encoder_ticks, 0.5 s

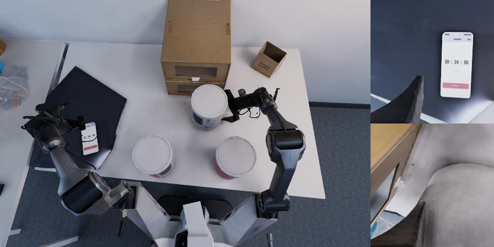R joints 4 117 -80 57 58 29, 411 -111 56, 8 67 -74, -82 -37 -43, 100. L joints 40 78 -69 -3 63 27, 240 512 198, 27 23 -93, 31 -94 -14, 99. Camera -1 4 958, 34 5 -94, 5 -100 -3
2090,3383,1142,2691,2709,2380,100,2507,2939,1265,2014,2760,2360,99

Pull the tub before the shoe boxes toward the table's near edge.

2247,3336,1169,2658,2746,2390,100,2507,2939,1265,2014,2760,2360,99
